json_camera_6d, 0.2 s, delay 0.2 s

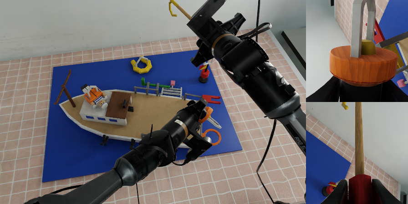R 141 -171 574, -3 -46 89, 68 -66 -32, 21. L 128 20 654, 50 -36 79, -49 64 60, 37. Camera 779, 0 -54 -84
{"right": {"position": [0.141, -0.171, 0.574], "rotation": [-0.735, -0.591, -0.331, 0.677, -0.665, -0.316], "gripper": 0.021}, "left": {"position": [0.128, 0.020, 0.654], "rotation": [0.719, 0.681, -0.140, -0.486, 0.637, 0.599], "gripper": 0.037}}

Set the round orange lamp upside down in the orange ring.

{"right": {"position": [0.142, -0.172, 0.574], "rotation": [-0.735, -0.592, -0.331, 0.677, -0.664, -0.317], "gripper": 0.000}, "left": {"position": [0.162, 0.040, 0.654], "rotation": [0.357, 0.861, 0.363, -0.887, 0.191, 0.420], "gripper": 0.000}}
